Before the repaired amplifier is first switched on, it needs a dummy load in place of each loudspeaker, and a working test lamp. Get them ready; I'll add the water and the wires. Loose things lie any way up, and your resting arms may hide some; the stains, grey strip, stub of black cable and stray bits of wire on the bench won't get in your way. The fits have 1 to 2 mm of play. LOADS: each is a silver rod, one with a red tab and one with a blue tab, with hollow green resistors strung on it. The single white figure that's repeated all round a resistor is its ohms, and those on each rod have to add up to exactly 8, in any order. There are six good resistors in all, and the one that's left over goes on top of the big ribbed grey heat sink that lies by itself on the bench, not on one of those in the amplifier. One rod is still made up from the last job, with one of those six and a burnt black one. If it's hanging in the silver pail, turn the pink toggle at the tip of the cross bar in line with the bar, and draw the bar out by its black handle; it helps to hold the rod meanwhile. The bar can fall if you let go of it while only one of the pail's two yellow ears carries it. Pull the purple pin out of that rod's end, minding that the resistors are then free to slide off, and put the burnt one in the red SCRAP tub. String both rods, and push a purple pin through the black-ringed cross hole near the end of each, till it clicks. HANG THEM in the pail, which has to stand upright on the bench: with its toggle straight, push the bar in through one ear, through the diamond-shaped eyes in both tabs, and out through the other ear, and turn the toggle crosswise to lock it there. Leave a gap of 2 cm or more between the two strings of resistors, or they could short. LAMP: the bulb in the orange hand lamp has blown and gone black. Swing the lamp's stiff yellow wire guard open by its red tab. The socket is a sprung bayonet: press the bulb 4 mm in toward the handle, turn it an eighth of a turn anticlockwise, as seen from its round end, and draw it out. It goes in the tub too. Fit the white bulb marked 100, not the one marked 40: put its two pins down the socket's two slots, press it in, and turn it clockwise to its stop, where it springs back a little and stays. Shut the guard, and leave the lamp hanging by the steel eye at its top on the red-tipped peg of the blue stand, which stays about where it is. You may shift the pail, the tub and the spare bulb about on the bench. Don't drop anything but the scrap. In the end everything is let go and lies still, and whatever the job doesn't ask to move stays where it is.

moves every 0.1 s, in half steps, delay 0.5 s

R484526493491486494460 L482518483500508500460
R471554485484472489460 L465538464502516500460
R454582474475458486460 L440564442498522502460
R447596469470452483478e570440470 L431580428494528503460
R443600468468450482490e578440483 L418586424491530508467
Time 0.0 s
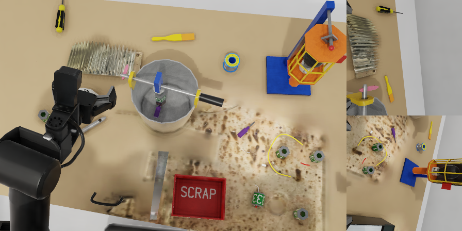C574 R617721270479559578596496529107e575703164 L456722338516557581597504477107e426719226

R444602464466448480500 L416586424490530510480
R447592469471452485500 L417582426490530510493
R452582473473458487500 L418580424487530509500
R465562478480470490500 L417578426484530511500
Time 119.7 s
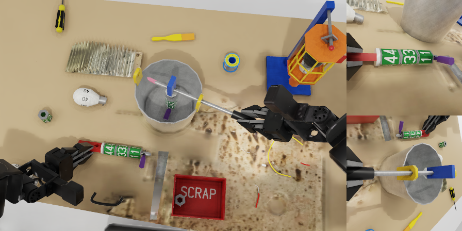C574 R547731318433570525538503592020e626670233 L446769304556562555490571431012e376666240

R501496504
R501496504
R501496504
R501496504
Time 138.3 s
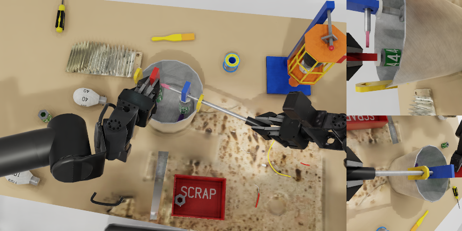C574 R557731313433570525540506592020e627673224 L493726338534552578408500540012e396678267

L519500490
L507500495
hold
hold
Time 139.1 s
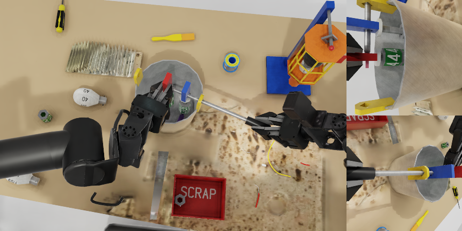C574 R557731313433570525540506592020e627673224 L500726335534552578408500540012e401681269

R465494517
R465494517
R465494517
R465494517
R476494511
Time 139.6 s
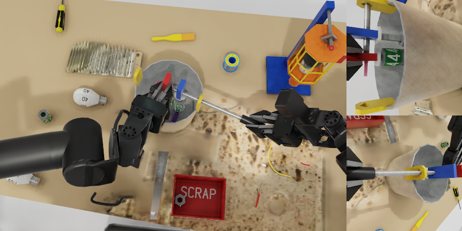C574 R553732314433571524540506591020e625676226 L500726334534552578408500540012e401681269

R489494504
R493494503
R493492503
R493494503
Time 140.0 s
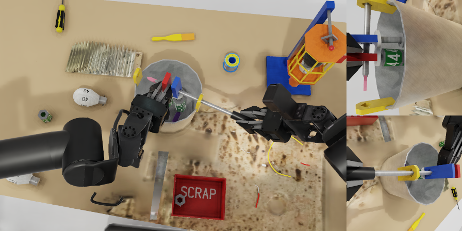C574 R547732317434571524540506592020e623679230 L500726335534552578408500540012e401681269

R494494503
R494494503
R494494503
R494494503
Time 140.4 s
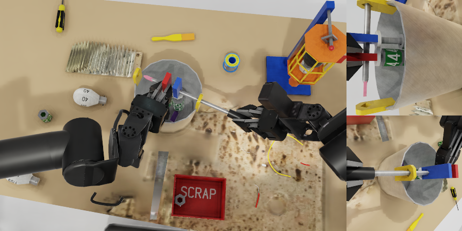C574 R545732318434571524540506592020e622680232 L500726335534552578408500540012e401681269

R494494503
R494494503
R494494503
R494494503
R496494501
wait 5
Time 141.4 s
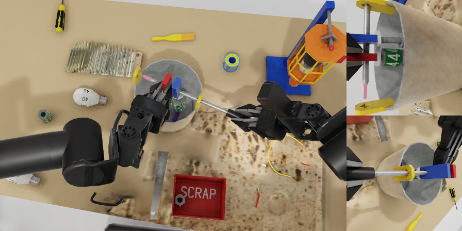C574 R545732318433570524540506592020e621680232 L500726334534552578408500540012e401681269

hold
hold
hold
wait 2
R499500504500498498490 L498498502
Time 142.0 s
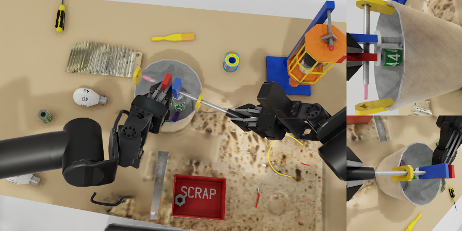C574 R544731318433570525540506592020e621680232 L500726334534552578408500540012e401681269

R494500509500494498490 L494496501
R490502510 L494496501
R487502507 L498496502
R487502505 L500496502
R487502505 L500496502
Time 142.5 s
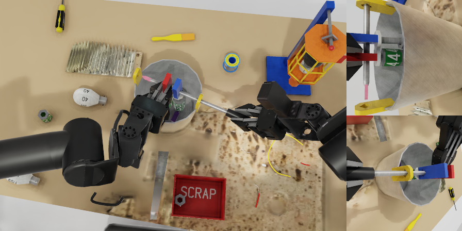C574 R544731318433570524539506592020e621680232 L500726334534552578408500540012e401681269

R492502502 L500496502
R496504501 L500496502
R498504500 L500496502
R498502500 L500496502
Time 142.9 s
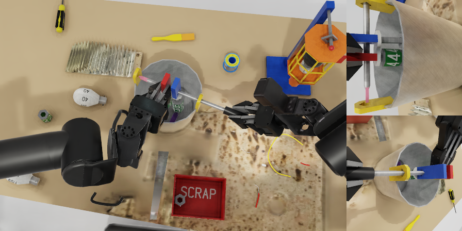C574 R543731320433571523537505593020e620681234 L499726334534552578408500540012e400680269

R498502500 L500496502
R498502500 L500496502
R498504500
R498504500
R498504498
R498504498
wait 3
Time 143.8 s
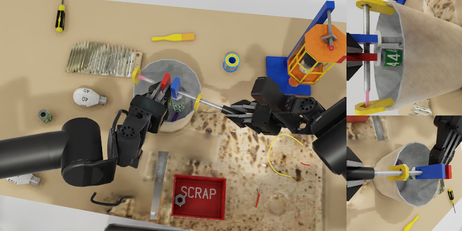C574 R541731320433571523537505593020e619681235 L499726334534552578408500540012e400680269

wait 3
R502502498500502502490
R503502495
R498500498
R491500504
R493498503
R498498500
hold
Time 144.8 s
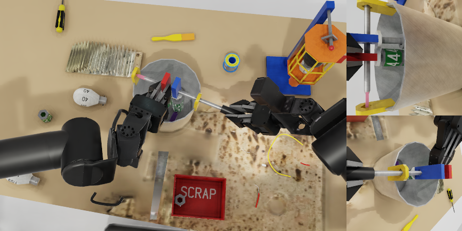C574 R541731320433570524538505592020e619682235 L499726334534552578408500540012e400680269

hold
R493500503
R485500505
R481500506
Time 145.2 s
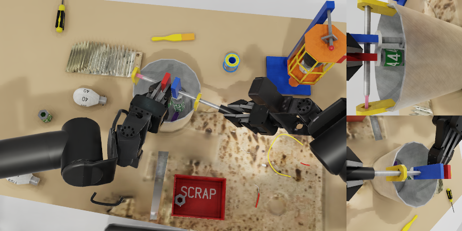C574 R540731321433570524538505592020e619682236 L499726334534552578408500540012e400680269

R479500508500502500490
R477500508
R475498509
R476498511
R474498511
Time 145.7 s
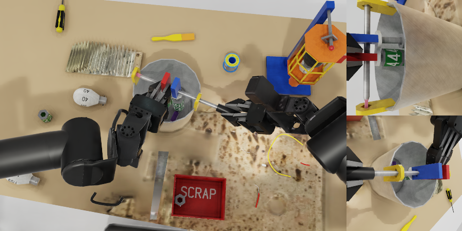C574 R538731321433570524538505592020e617683237 L499726335534552578408500540012e400680269

R474498511
R474498511
R485498507
R496498503
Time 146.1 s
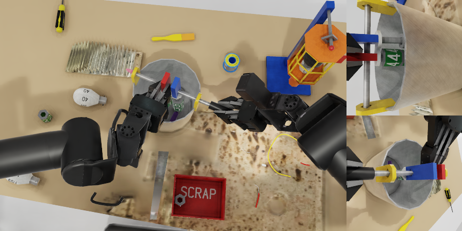C574 R533731323433570525539505592020e615685240 L499726335534552578408500540012e400680269

hold
hold
hold
L489500504
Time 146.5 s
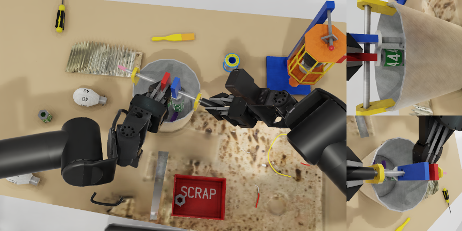C574 R528731325433570525539505592020e612687243 L499726335534552578408500540012e400680269

L475500509
L464502513
L460502516
L462504515
L462504515
L474504511
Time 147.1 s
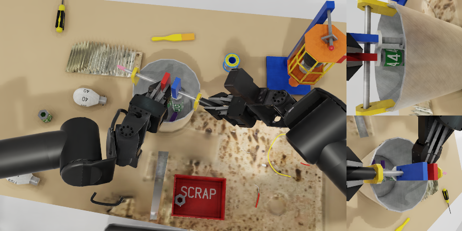C574 R528731325433570524539505592020e611687243 L498725335535552578409501541012e399680268

L485504507
L493504503
L493504503
L494504501
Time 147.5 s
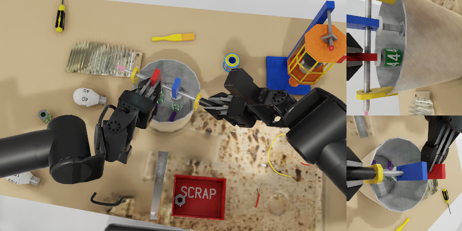C574 R528731325433570524539505592020e611687244 L492725337535552578409501541012e395677266

L496502501
hold
hold
L498502498500498500514
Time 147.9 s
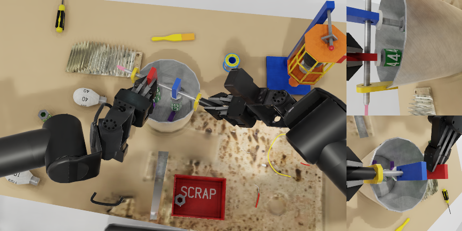C574 R528731325433570524539505592020e611687244 L491725338535552578409501540012e394677265

L498502498500498500514
L499504496498500500511
L501508494
L501506494
L499506496
